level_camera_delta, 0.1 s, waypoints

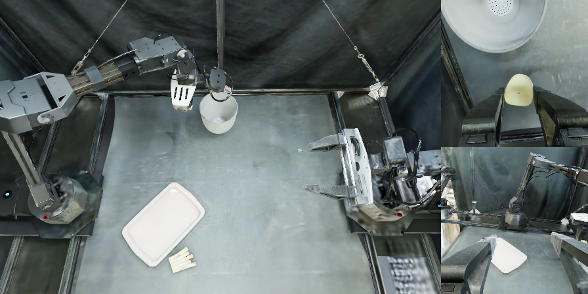R 169 493 187, -100 -5 -5, -4 -11 99, 65. L -111 666 462, -2 100 0, -7 0 -100, 33. Camera 821, 0 90 43, 100 0 0

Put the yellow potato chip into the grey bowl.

R500500500500500500500 L536474507501486498494
